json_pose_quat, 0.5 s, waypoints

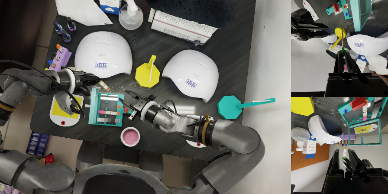R 246 27 131, 38 76 -53, -90 43 -3, 23. L 275 115 168, 33 -65 -68, 33 76 -56, 5. Camera 146 30 859, 15 -9 -99, 17 -98 11
{"right": {"position": [0.246, 0.027, 0.131], "rotation": [0.417, -0.472, 0.736, 0.249], "gripper": 0.023}, "left": {"position": [0.275, 0.115, 0.168], "rotation": [0.219, 0.102, 0.911, -0.334], "gripper": 0.005}}

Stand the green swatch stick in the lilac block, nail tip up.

{"right": {"position": [0.245, 0.028, 0.131], "rotation": [0.416, -0.474, 0.734, 0.251], "gripper": 0.024}, "left": {"position": [0.271, 0.149, 0.195], "rotation": [0.225, 0.106, 0.932, -0.265], "gripper": 0.001}}
